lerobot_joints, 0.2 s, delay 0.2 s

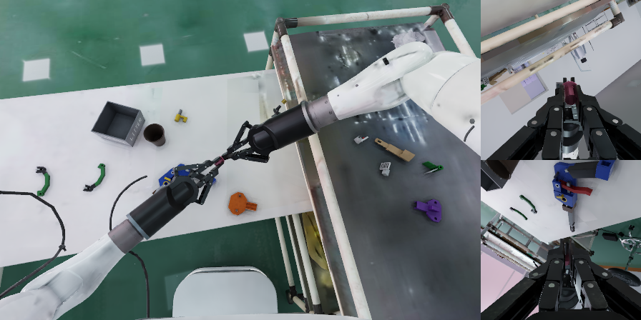R joints 97 -64 -102 35 -31 -71 115, 350 2 210, -14 75 -65, -70 -54 -48, 5. L joints -22 60 43 -57 -1 52 -73, 330 25 214, 68 -71 -19, 70 54 48, 12. Camera 138 0 809, 32 -6 -95, -2 -100 5
{"right_j1.pos": 97.3, "right_j2.pos": -63.6, "right_j3.pos": -102.3, "right_j4.pos": 34.6, "right_j5.pos": -30.8, "right_j6.pos": -70.6, "right_j7.pos": 114.9, "right_grip.pos": 5, "left_j1.pos": -21.6, "left_j2.pos": 60.1, "left_j3.pos": 43.1, "left_j4.pos": -56.9, "left_j5.pos": -1.4, "left_j6.pos": 51.9, "left_j7.pos": -73.0, "left_grip.pos": 13}

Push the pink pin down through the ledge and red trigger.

{"right_j1.pos": 97.3, "right_j2.pos": -63.9, "right_j3.pos": -102.3, "right_j4.pos": 34.0, "right_j5.pos": -30.9, "right_j6.pos": -71.1, "right_j7.pos": 114.8, "right_grip.pos": 20, "left_j1.pos": -21.6, "left_j2.pos": 60.1, "left_j3.pos": 43.1, "left_j4.pos": -56.9, "left_j5.pos": -1.3, "left_j6.pos": 51.8, "left_j7.pos": -73.0, "left_grip.pos": 0}
